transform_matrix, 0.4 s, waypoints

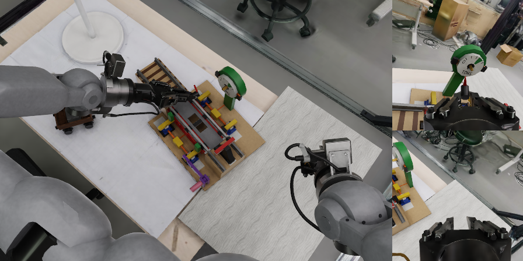R 469 -5 246, 55 29 -78, 67 -71 21, 24. L 427 331 158, 70 -55 -46, -36 -82 44, 16. Camera 91 35 1016, 29 24 -93, 64 -77 0
right matrix: 0.495 0.671 0.551 0.469 0.641 -0.711 0.290 -0.005 0.586 0.209 -0.782 0.246; gripper: 0.024
left matrix: 0.619 -0.358 0.699 0.427 0.144 -0.823 -0.549 0.331 0.772 0.440 -0.458 0.158; gripper: 0.016

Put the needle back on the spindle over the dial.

right matrix: 0.496 0.671 0.552 0.469 0.640 -0.712 0.290 -0.005 0.587 0.209 -0.782 0.246; gripper: 0.025
left matrix: 0.699 -0.170 0.695 0.440 0.433 -0.673 -0.600 0.298 0.569 0.720 -0.397 0.161; gripper: 0.000
